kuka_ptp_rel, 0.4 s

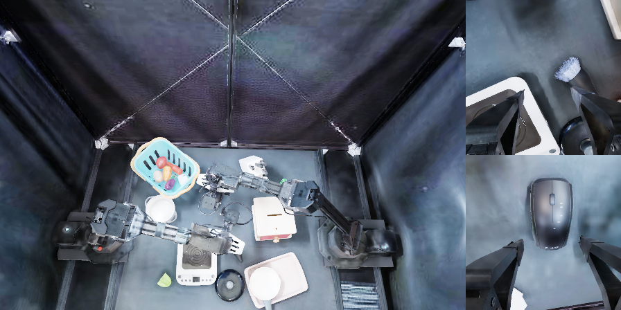R joints -21 44 -35 0 81 -96, 194 45 55, 0 -1 -100, 25 97 -1, 62. L joints -8 22 -1 16 67 -86, -14 11 86, 26 -7 -96, -32 -95 -2, 52. Camera -216 5 1240, 44 -2 -90, 2 -100 3

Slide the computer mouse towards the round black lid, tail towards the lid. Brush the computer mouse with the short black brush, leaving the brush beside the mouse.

R: PTP_REL {A1 0.19, A2 0.00, A3 -0.14, A4 -0.17, A5 0.16, A6 0.75}
L: PTP_REL {A1 -3.59, A2 13.23, A3 -17.19, A4 4.85, A5 14.77, A6 -14.48}
L: GRIP(51.7)
